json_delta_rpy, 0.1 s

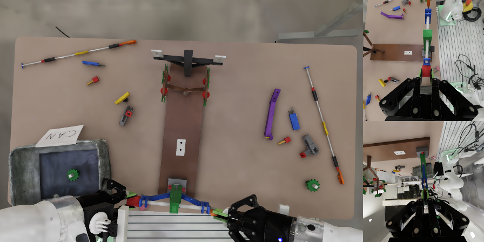R 241 -84 251, 9 86 -51, -99 10 0, 8. L 265 142 219, -6 -50 -87, -99 12 1, 26. Camera 455 -8 852, 2 2 -100, -1 -100 -2

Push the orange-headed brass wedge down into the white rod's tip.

{"right": {"position": {"x": 0.1, "y": 0.5, "z": -1.3}, "grip": 0.00}, "left": {"grip": 0.01}}
